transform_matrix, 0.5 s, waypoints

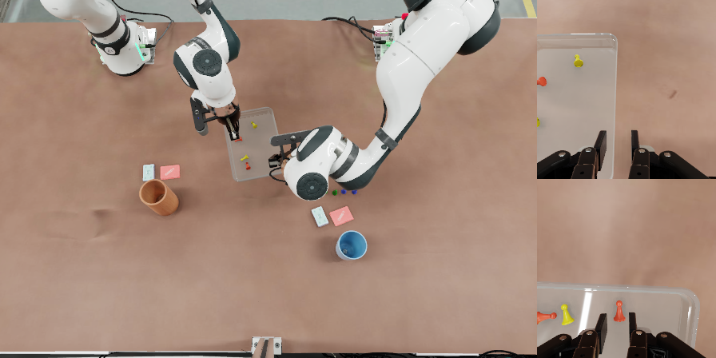R 339 -97 55, 0 6 -100, -97 -25 -2, 27. L 418 73 62, -60 -12 -79, -18 98 -1, 29. Camera 866 32 1037, -35 -2 -94, 0 100 -2
right matrix: 0.250 -0.968 0.003 0.339 -0.967 -0.249 0.059 -0.097 -0.056 -0.018 -0.998 0.055; gripper: 0.027
left matrix: -0.778 -0.184 -0.600 0.418 -0.140 0.983 -0.119 0.073 0.612 -0.009 -0.791 0.062; gripper: 0.029

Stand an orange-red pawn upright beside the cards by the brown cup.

right matrix: 0.249 -0.969 0.006 0.339 -0.968 -0.248 0.049 -0.102 -0.046 -0.018 -0.999 0.053; gripper: 0.026
left matrix: -0.790 -0.185 -0.585 0.425 -0.140 0.983 -0.123 0.065 0.597 -0.016 -0.802 0.060; gripper: 0.030
